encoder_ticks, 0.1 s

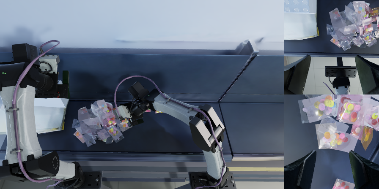R joints 47 121 94 -39 -34 -68, 284 89 75, -17 63 -76, 86 47 19, 64. L joints 12 85 110 -86 5 11, 274 363 312, 47 2 -88, 1 -100 -2, 87. Camera -83 35 898, 53 -1 -85, 1 -100 2
2578,3426,3119,1605,1661,1271,64,2186,3019,3295,1064,2102,2171,87

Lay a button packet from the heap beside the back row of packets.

2588,3462,3162,1563,1626,1233,63,2186,3019,3295,1064,2102,2171,87
